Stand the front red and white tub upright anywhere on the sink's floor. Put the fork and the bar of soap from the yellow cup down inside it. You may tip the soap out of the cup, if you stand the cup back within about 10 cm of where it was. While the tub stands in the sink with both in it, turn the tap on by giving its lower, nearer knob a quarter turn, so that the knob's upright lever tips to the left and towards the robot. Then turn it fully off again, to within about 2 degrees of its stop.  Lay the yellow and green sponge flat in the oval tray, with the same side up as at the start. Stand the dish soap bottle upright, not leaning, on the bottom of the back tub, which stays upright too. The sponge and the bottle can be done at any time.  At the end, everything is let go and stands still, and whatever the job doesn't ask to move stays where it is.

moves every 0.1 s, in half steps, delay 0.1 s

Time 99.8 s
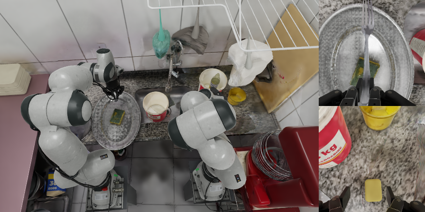C561 R578780398534591525562498422066e527639312 L422765413501598481599501511017e409636324

R492504501502494504500
R494502501502494502500
R494502501502494502500
R494502501
R496504502
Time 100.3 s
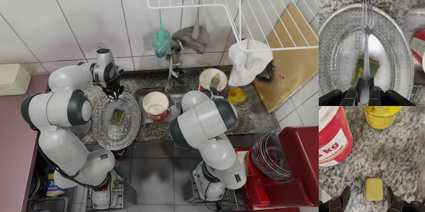C561 R577780399533591526564499423066e528639312 L422765413501598481599501511017e409636324

R496502502
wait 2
R504500500
R504500500
R504500500
R504500500
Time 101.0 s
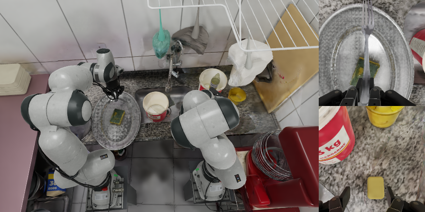C561 R576781399532591527564500424066e529639312 L422765413501598481599501511017e409636324

R504500502
hold
hold
hold
hold
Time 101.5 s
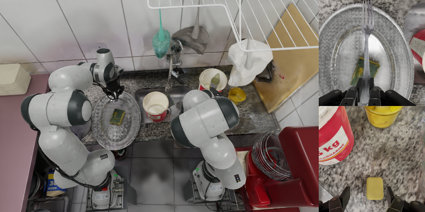C561 R577781398532591527564500423066e529639314 L422765413501598481599501511017e409636324

hold
R502516500
R506532499500498500500
R509546495
R507552495500498504500
R503554494
R498552496501500506500
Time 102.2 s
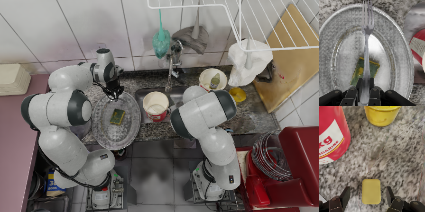C561 R580788397533590527566498425066e530641323 L422765413501598481599501511017e409636324

R498550498501500506500
R496546500
R498542502
R502538504
R503528506
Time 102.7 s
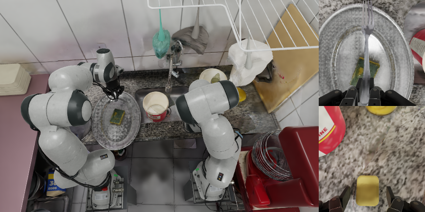C561 R579797396530592527567500425066e534643335 L422765413501598481599501511017e409636324

R503518508
R503510510
R499506512
R499504510502502498460
R499504510502502498460
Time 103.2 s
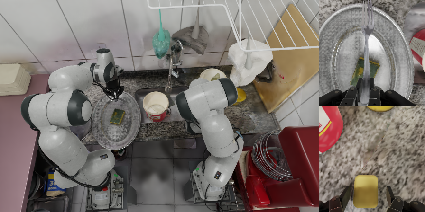C561 R580798396530592526566500425063e534645338 L422765413501598481599501511017e409636324

R501504508502500498460
R501502506502500498460
R504502502500500500460
R502502500500500500460
R502502498498500500460
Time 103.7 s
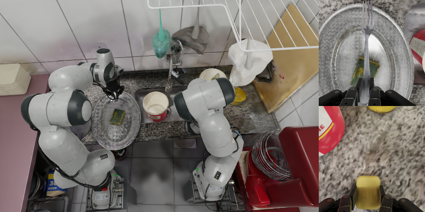C561 R580799397531591528566500425041e533646339 L422765413501598481599501511017e409636324

R500502498498500500460
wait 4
R500490498
R498478500
R492464503
R483452508
R471448511
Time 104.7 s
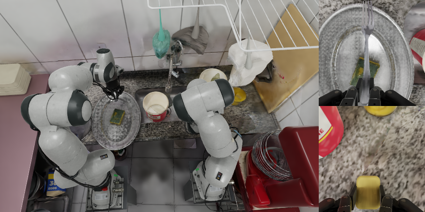C561 R581796398533590527566498425041e531645335 L422765413501598481599501511017e409636324

R461448510499500506490
R455452509499500508490
R451456509499498508490
R462472502497498508490
R475486493495498508490
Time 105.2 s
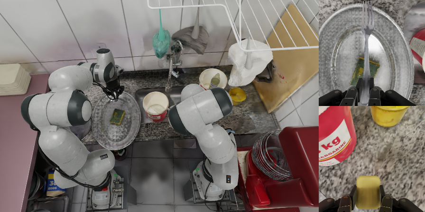C561 R575787403534589529566499425041e527642324 L422765413501598481599501511017e409636324

R487496487495500508490
R494500483495500508490
R494502483495500508490
R492504483495500508490
R490506485495500508490
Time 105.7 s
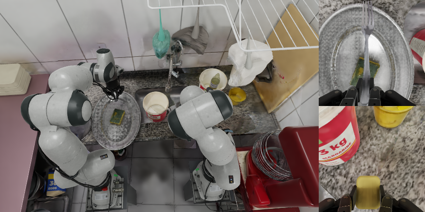C561 R575786403533590528566499425041e527641321 L422765413501598481599501511017e409636324

R491504487497498506490
R495504489
R499502492
R500500496
hold
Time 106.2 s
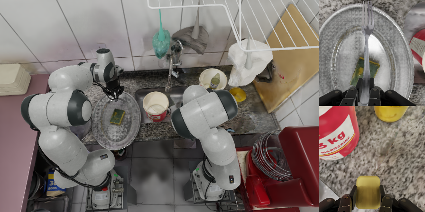C561 R573787400530592526566500425041e530640321 L422765413501598481599501511017e409636324

R504498504
R504498504
R504498504
R504498504
R504498504
R504498502
hold
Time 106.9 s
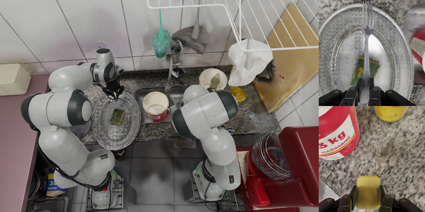C561 R573786401530591527566501425041e530640320 L422765413501598481599501511017e409636324

hold
hold
R473500505500506498490
R444500512500512498490
R416500517500516500490
R424500518498514498490
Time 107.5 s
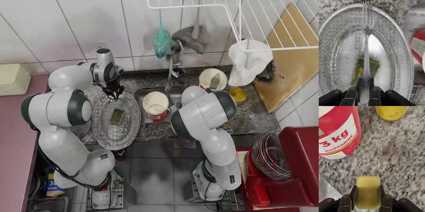C561 R568786401530592527564502423041e527641318 L422765413501598481599501511017e409636324

R422496516500516496490
R422494512500518496490
R413492509502520496490
R427492508502518496490
R427486504502518496490
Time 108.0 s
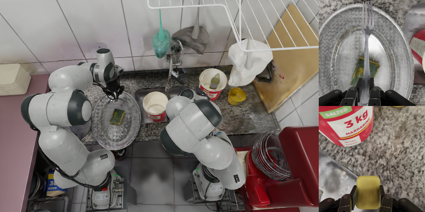C561 R552786403532591527559503419041e517645308 L422765413501598481599501511017e409636324

R426484498504518496490
R416480495504520496490
R430482495504518496490e452544423
R428478492507518495490e455548415
R429474488507518495490
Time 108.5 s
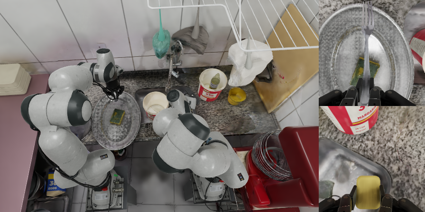C561 R537784402534590527552505415041e509651296 L422765413501598481599501511017e409636324

R419470485509518493490
R433474487507516495490
R428476492507518495490
R426478496506520497490
R416476499504522498490
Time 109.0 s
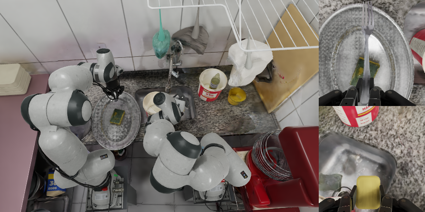C561 R523781399539588529546509412041e505658284 L422765413501598481599501511017e409636324

R434480501502518498490
R429484507500518500490
R426488514500520502490
R424492518498520502490
R418500530496522504490
